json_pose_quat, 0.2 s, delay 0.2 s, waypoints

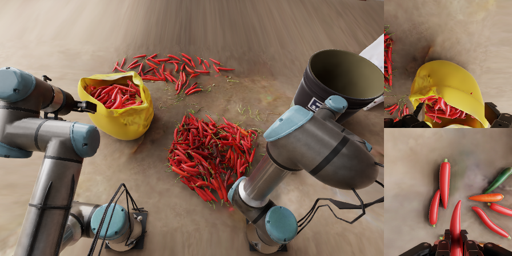R 408 -539 92, 0 1 -100, 54 84 1, 16. L 321 417 422, 48 0 -88, 0 100 0, 87. Camera -157 36 1031, 56 -2 -83, 1 -100 3
{"right": {"position": [0.408, -0.539, 0.092], "rotation": [0.000, -0.279, -0.960, -0.003], "gripper": 0.016}, "left": {"position": [0.321, 0.417, 0.422], "rotation": [0.247, -0.002, 0.969, 0.000], "gripper": 0.087}}

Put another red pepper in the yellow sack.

{"right": {"position": [0.408, -0.539, 0.151], "rotation": [-0.001, -0.279, -0.960, -0.003]}, "left": {"position": [0.320, 0.417, 0.421]}}
